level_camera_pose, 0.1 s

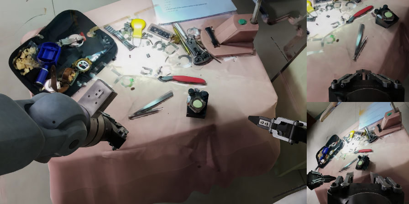R 242 695 344, -55 62 56, 81 56 18, 40. L -19 832 376, 35 87 36, 72 0 -70, 7. Camera 847, 5 88 48, 100 -5 0
R561674336445562556581556518040 L495708344535587536572500430007

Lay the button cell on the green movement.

L498704345535587536572500430001
